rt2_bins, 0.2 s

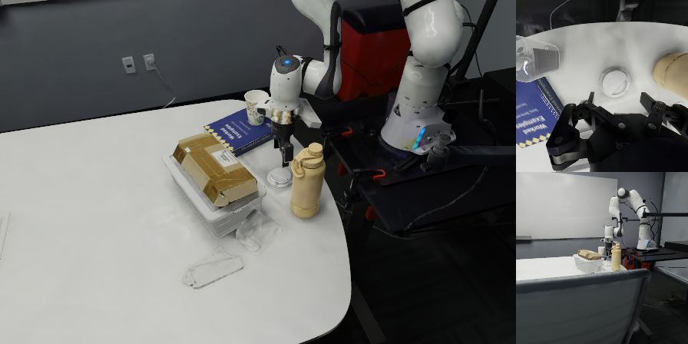R 356 -118 95, -1 -1 -100, 4 100 -1, 88. Camera 704 735 935, -21 -68 -70, -95 30 0

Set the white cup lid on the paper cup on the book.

0 128 132 122 128 128 128 1
